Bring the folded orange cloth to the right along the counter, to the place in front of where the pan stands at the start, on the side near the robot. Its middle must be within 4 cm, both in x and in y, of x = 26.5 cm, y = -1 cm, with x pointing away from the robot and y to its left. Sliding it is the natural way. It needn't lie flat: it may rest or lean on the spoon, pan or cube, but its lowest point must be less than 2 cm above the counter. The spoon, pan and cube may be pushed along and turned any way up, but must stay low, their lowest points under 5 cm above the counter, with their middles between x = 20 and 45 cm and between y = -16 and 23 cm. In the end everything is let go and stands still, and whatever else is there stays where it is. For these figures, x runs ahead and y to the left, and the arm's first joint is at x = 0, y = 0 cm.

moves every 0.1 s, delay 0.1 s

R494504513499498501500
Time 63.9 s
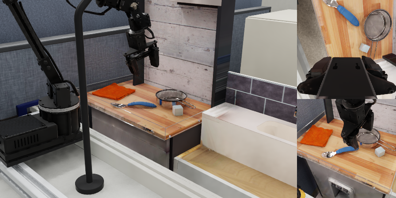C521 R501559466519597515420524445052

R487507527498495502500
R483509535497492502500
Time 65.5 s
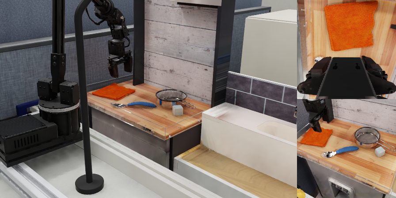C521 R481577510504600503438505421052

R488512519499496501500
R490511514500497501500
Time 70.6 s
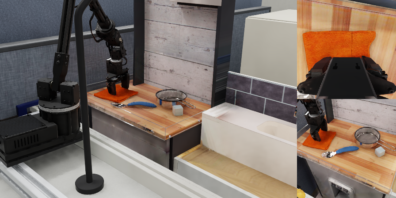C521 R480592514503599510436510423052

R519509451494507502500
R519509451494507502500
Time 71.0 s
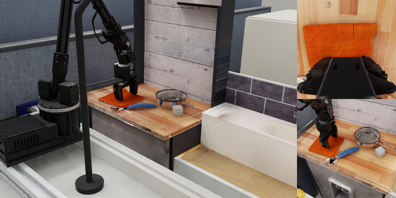C521 R488592501504599510432510428051

R519509454495506502500
R522509455495504502500
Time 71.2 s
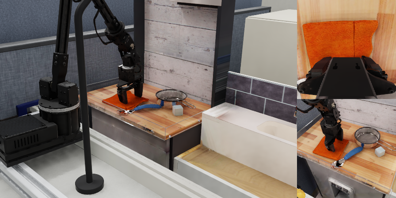C521 R492592495505599509430510429051

R524509456495503503500
R517510464495503503500
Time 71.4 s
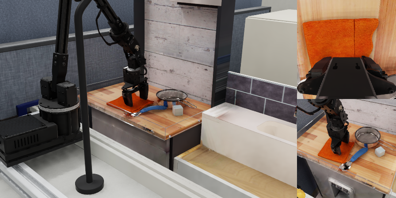C521 R497592489505599509430510429051

R512509470495503503500
R509509472495501503500
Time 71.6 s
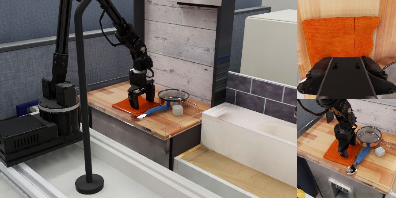C521 R500592486506599508429510430051

R505493477496502503500
R501478481496502504500
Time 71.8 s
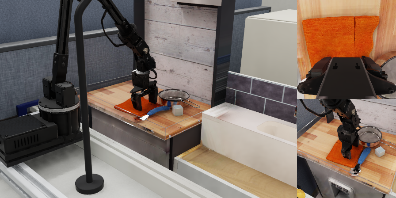C521 R502592483505600507428508431051

R496458484496501503500
R496442492
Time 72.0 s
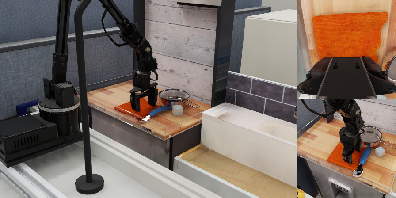C521 R499587478498600501427499431051

R499461495
R502486498
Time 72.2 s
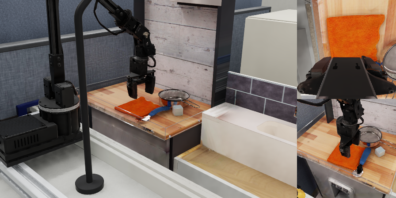C521 R499576478501600503427503431051

R501499497
R500499497
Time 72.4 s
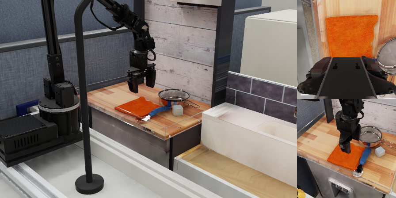C521 R499576478501600503427503431051

R500499497
R500500497
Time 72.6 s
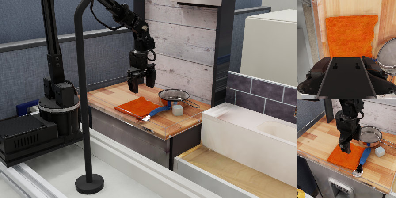C521 R499576478501600503427503431051

R500500496
R500499496
